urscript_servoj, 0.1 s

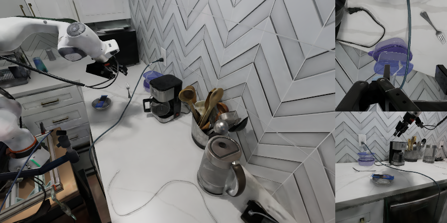R joints -14 -14 0 -120 34 129 -61, 595 -62 297, 49 32 -81, -50 86 4, 59. Camera 332 -927 745, 42 63 -65, 83 -56 0
servoj([-0.2484, -0.2444, -0.0049, -2.0935, 0.5958, 2.2494, -1.0566])
rq_move(74)

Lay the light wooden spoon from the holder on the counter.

servoj([-0.3218, -0.0984, -0.0604, -1.9614, 0.7492, 2.3605, -1.1354])
rq_move(72)
